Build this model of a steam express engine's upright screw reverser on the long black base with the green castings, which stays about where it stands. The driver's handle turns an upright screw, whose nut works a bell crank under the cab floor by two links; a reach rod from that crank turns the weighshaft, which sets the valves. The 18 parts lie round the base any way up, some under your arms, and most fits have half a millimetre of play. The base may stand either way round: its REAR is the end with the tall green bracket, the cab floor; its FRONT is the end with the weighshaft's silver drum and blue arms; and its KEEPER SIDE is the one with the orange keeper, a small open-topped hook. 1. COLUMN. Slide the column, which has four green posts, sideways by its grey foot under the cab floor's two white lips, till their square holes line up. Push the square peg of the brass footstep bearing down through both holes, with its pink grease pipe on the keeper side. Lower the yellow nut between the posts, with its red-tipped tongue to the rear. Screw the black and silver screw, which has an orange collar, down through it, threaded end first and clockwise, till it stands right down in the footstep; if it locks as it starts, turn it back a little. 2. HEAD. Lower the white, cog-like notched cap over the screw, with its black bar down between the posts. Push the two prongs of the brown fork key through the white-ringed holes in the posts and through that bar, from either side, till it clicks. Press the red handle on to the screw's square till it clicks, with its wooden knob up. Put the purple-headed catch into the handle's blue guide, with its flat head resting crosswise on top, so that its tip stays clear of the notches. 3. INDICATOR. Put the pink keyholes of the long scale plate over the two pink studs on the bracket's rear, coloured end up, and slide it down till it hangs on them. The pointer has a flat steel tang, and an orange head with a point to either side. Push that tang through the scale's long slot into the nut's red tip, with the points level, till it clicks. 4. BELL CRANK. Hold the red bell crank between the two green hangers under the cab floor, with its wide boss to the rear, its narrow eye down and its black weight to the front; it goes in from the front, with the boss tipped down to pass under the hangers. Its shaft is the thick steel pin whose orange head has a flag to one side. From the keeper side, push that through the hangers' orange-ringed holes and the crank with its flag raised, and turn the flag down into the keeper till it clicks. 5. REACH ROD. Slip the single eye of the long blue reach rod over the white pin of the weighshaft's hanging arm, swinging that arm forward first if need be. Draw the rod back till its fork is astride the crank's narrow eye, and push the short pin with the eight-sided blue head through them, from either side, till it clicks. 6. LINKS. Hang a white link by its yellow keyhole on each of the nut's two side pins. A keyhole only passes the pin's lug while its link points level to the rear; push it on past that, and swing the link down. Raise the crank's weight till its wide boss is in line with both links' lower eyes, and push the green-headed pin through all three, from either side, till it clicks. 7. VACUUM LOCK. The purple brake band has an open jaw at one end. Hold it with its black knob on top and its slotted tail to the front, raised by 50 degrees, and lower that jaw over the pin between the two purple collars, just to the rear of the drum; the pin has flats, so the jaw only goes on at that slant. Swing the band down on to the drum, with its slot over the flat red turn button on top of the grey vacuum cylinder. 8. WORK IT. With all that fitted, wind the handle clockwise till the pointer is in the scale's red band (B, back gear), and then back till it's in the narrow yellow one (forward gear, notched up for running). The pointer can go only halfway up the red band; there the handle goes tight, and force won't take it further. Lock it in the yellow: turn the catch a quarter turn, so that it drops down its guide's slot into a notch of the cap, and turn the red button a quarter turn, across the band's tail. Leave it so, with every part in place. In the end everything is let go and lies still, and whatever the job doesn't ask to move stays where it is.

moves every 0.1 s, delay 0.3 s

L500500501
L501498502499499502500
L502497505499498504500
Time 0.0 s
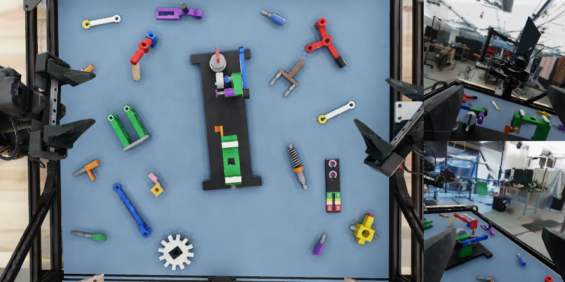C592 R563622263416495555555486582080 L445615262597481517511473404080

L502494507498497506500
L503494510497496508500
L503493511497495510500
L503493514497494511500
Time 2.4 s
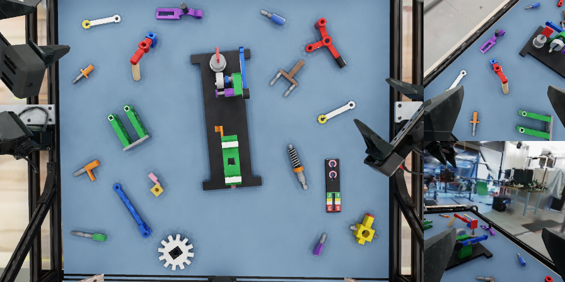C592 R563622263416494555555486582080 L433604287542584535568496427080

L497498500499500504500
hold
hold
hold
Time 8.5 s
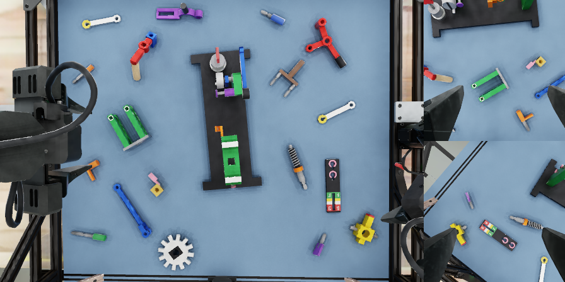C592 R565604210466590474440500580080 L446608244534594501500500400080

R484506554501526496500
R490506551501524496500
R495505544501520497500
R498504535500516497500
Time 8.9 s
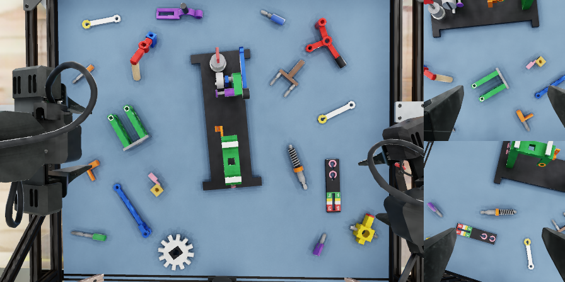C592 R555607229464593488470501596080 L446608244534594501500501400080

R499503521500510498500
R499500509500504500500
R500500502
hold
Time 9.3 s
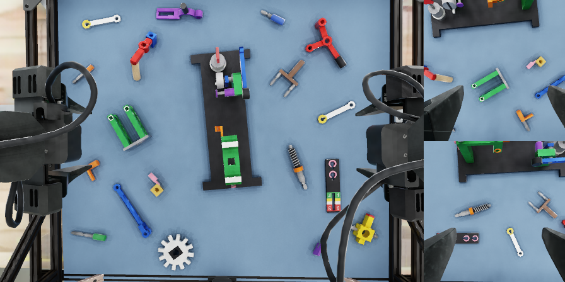C592 R552609245466594498496501600080 L446608244534594501500501400080

hold
hold
hold
L500500496500502500500
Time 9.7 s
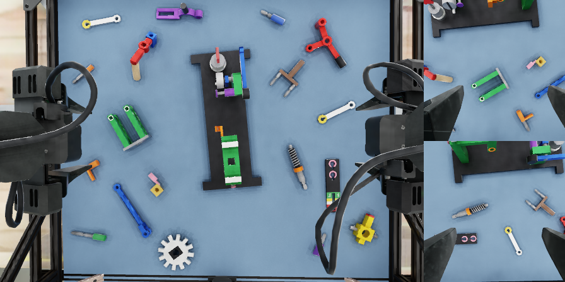C592 R552609247467594499498501600080 L446608244534594501500501400080

L499498487500506498500
L498497473499513498500
L495495460499518497500
L491494451499523496500
L485494447499525496500
L479495447499526496500
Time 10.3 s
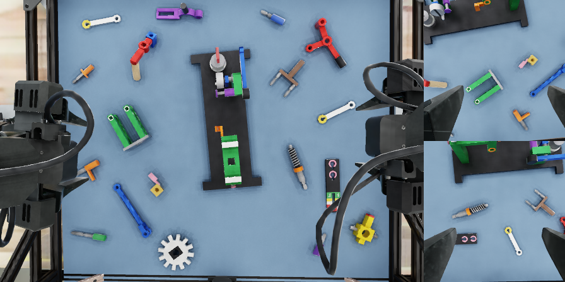C592 R552609247466594499498501600080 L446607237536593496489500401080

L475494449498526497500
L473495455498524497500
L474495463498521497500
L477496473498516498500
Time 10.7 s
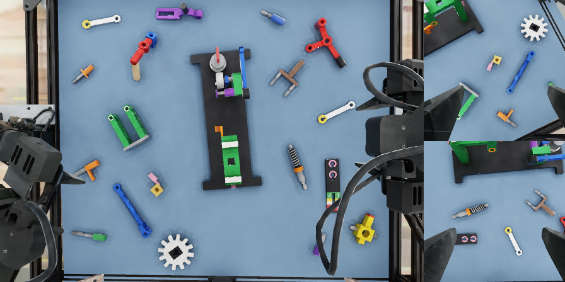C592 R552609247466594499498501600080 L440604216537591482455501410080

L486498484499510499500
L494500494500504500500
hold
hold
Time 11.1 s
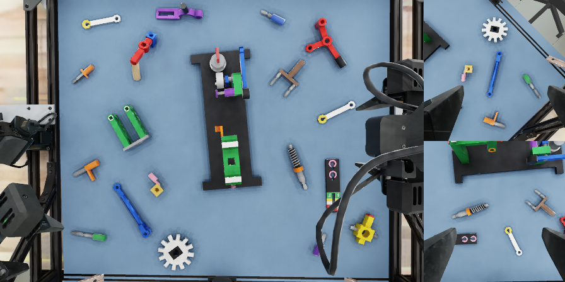C592 R552609247466594499498501600080 L431603202534589470434500425080

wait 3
R500499504500502500500
R500498514500506501500
R501496528500512502500
R504496539500518503500
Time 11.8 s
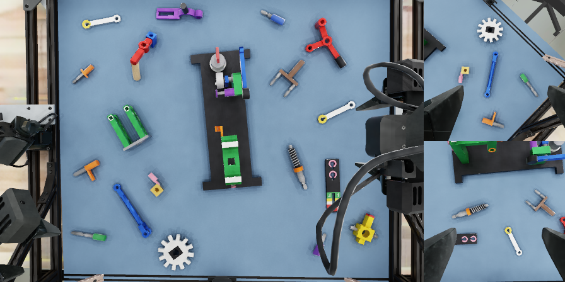C592 R552609247466594499498501600080 L430603201534589469432500427080

R510494547501522504500
R515494552501525504500
R520494553502526504500
R525493551502526504500
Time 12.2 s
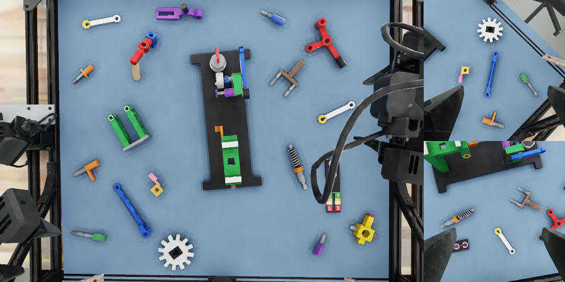C592 R553607259464593506517501598080 L430603201534589470432500427080

R527494545502524503500
R527495538502521502500
R522495527502516502500
R514497516501510502500
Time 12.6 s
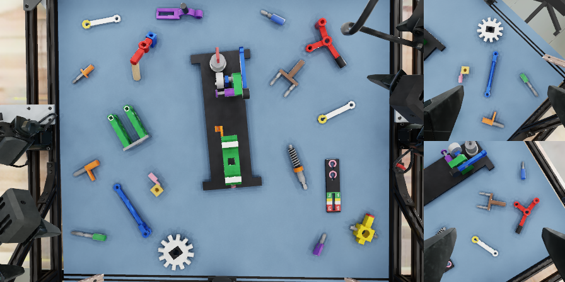C592 R560605280464591521551500586080 L430603201533589470432500427080

R505499506501504501500
hold
hold
hold
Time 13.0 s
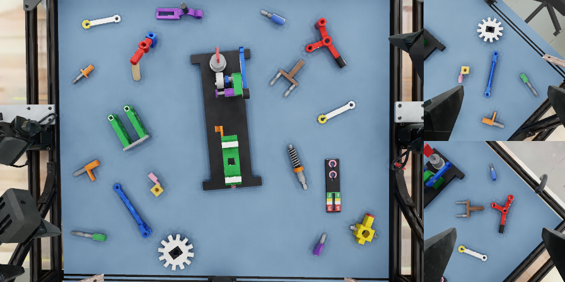C592 R567604290466590529566500575080 L430603201533589470432500427080

hold
L501501500499499500500
L505506503498494503500
L511512506497487507500
L517519511496479510500
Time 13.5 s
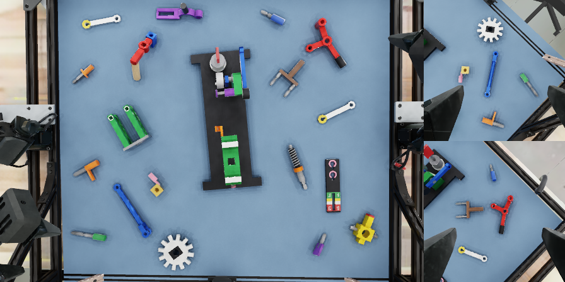C592 R567604290466589530566500575080 L430603201533589470432500426080

L520525515495473512500
L523530521493468515500
L525534526492463517500
L524538531490458518500
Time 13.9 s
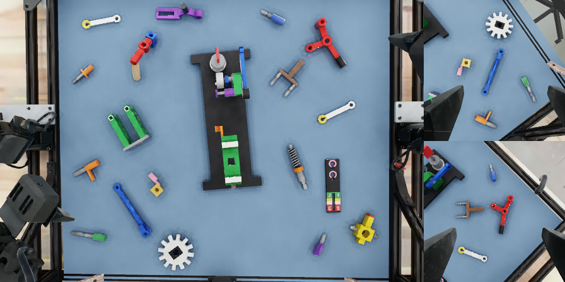C592 R567604290466589530567500575080 L435608205531591472450491414080

L521540536489454519500
L517542541488452520500
L512542543487451520500
L507542544486449519500
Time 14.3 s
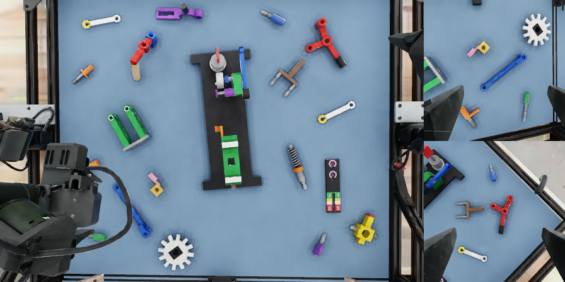C592 R567604290466589530567500575080 L444622216524594476505474404080

L501541543485449519500
L496539541485450518500
L492536538484452517500
L489533533485454516500
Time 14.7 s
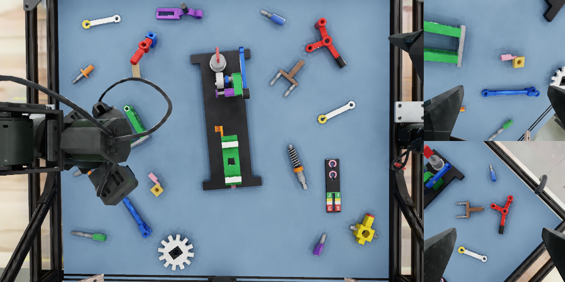C592 R567604290466589530567500575080 L448639234516595472572469438080

L487529528485458515500
L485525523486462513500
L486521518488468510500
L489516513490474508500
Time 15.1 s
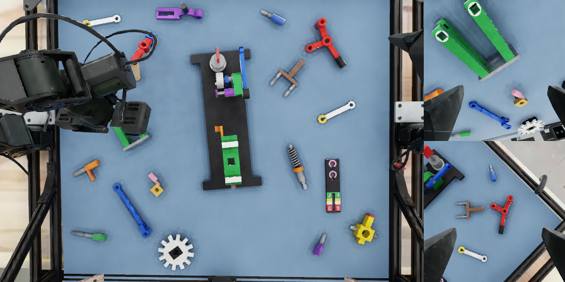C592 R567604290466589530567500575080 L444653249517591463599483502080

L491512509492481506500
L495507505495489504500
L498503502498496502500
hold
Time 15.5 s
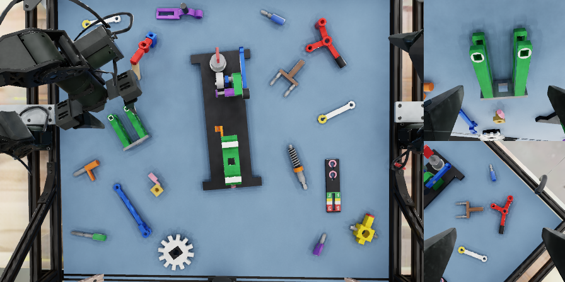C592 R567604290466589530567500575080 L438661255522587457590499544080

hold
hold
hold
hold
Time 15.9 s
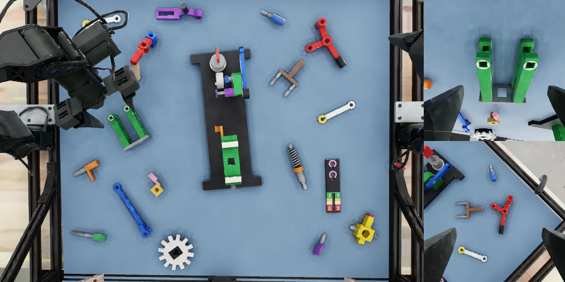C592 R567604290466589530567500575080 L437662256523586455586503550080

L501503498501500499495
L502506495500500499495
L503507495
L503506496
L501505497
L502504497501500499500
L501505497
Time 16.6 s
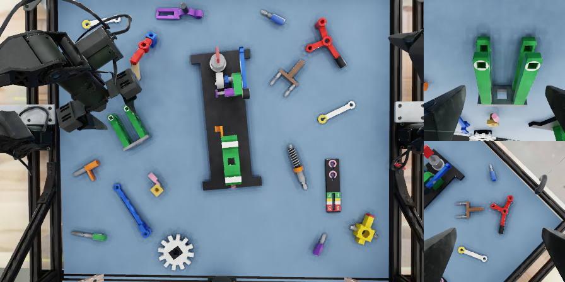C592 R567604290466589530567500575080 L438664255524586455587502550076

L502505497
L501505498
L501503499
L500503498
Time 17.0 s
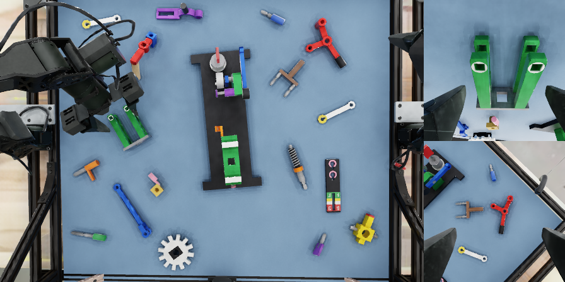C592 R567604290466589530567500575080 L439666254524586456586501550076

L501504498
L501505498
L501504498
L501503498
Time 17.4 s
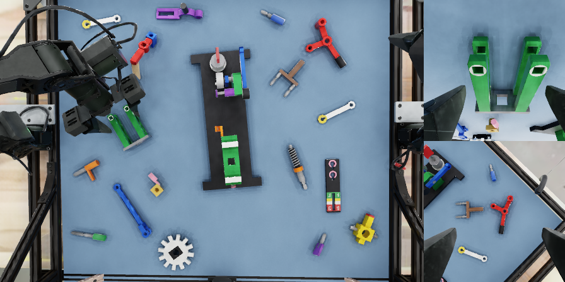C592 R567604290466589530567500575080 L439668253524587456586501550076

L501504498
L501504498
L500505497
L500505497
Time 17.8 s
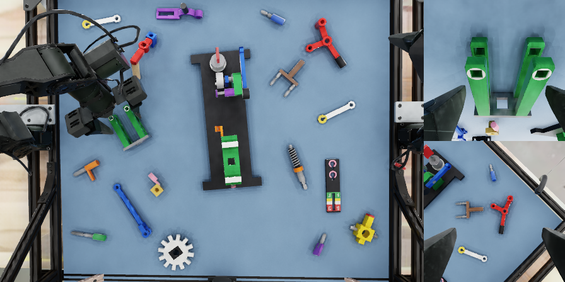C592 R567604290466589530567500575080 L440669252524587456586501550076

L500504498
L500502499
hold
hold
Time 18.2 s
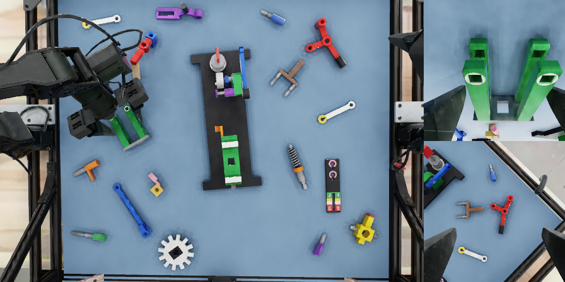C592 R567604290466589530567500575080 L440671251524587456586501550076

hold
L500500499500500500460
L500500500500500500460
L500500500500500500460
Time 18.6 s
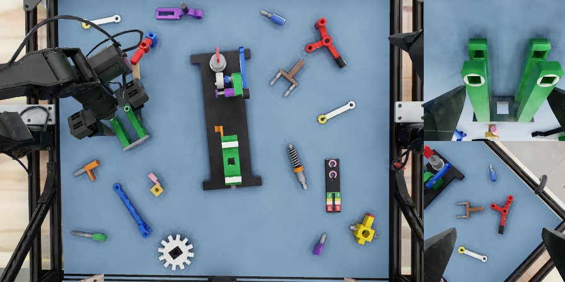C592 R567604290466589530567500575080 L440671251524587456586501550076

L500500500500501500460
L500500500500500500460
L500500500500500500460
L500488500
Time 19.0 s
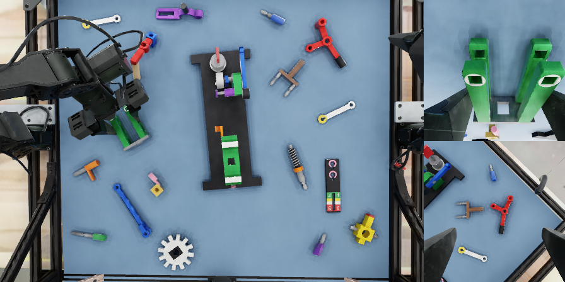C592 R567604290466589530567500575080 L440671251524587456586501550060

L500477500
L500471501
L499472500
L500483500
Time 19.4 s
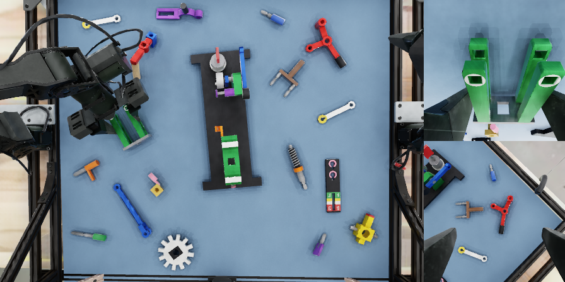C592 R567604290466589530567500575080 L441669251525587456587501550060

L500495500
hold
hold
hold
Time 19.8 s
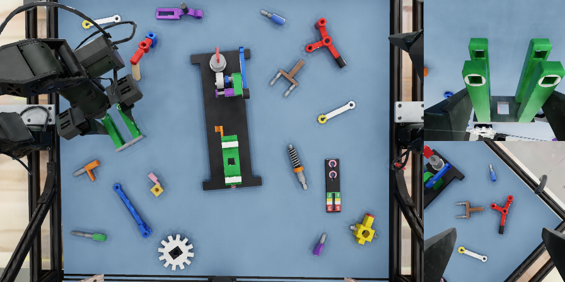C592 R567604290466589530567500575080 L440660251524587456587502550060

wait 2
R496501499499498500500
R484504497497492502500
R467507492495484506500
R453510486494476509500
R444513479493470511500
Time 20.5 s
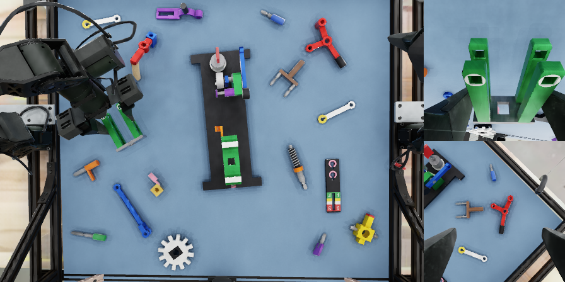C592 R566604290466590528565501576080 L440660251524587456587501550060

R440513472493466512500
R440512467492465514500
R444511462492465516500
R451509460492467516500
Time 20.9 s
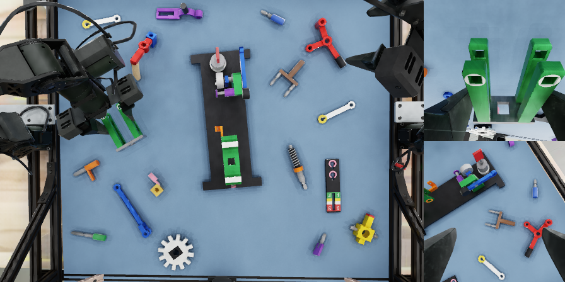C592 R547608283449586505535516592080 L440660251524587456587501550060

R460507460493470516500
R470505466494475514500
R479504473495481511500
R489502483497488507500
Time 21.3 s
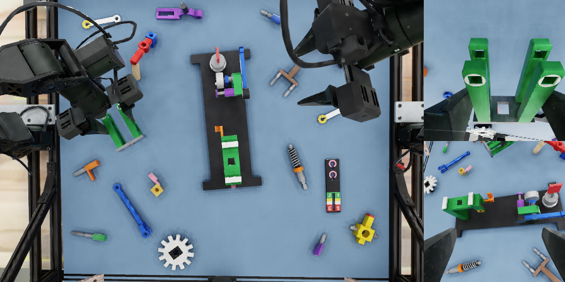C592 R527613267438572468486529595080 L440660251524587456587501550060

R496500493499495503500
hold
hold
hold
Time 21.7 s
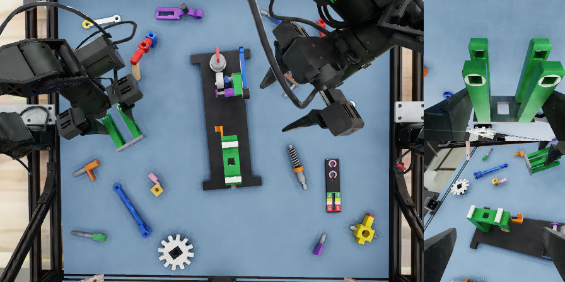C592 R520614257439561450461532586080 L440660251524587456587501550060

hold
L503500501503503498490
L511500503510512492490
L522499505518523485490
L530497506523530480490
L532495504524531480490
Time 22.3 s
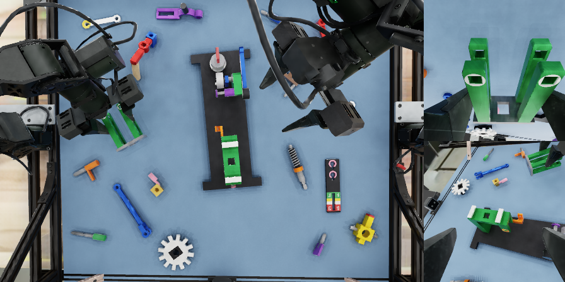C592 R520614257439561449460532586080 L441660251524587458588498547060

L530493503521527482490
L521493502515518488490
L509497501507507495490
hold
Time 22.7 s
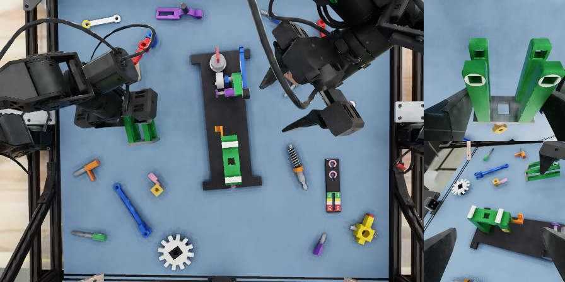C592 R520614257439561449460532586080 L452659253533591473594467505060

hold
hold
hold
L502499500501502499490
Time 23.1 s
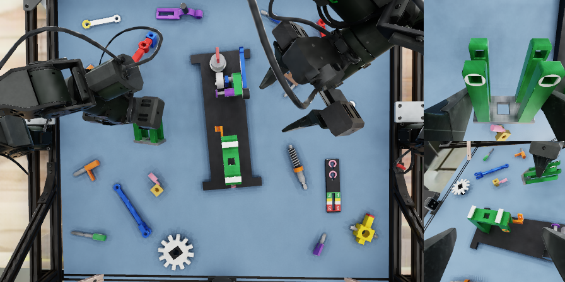C592 R520614257439561449460532586080 L456658254536591478592461491060

L508499499506507496490
L517498499513514492490
L526496497520520488490
L532493495525524485490
L538487491529527482490
